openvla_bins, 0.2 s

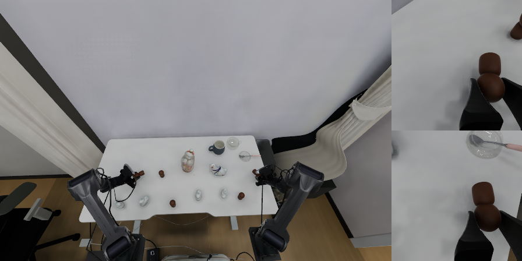R 421 305 1047, -20 8 98, 89 -40 22, 35. L -392 299 1047, 45 2 89, 71 60 -37, 35. Camera 1057, 1 -63 -78

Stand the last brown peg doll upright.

129 127 125 122 133 118 0 129 126 126 126 119 136 0
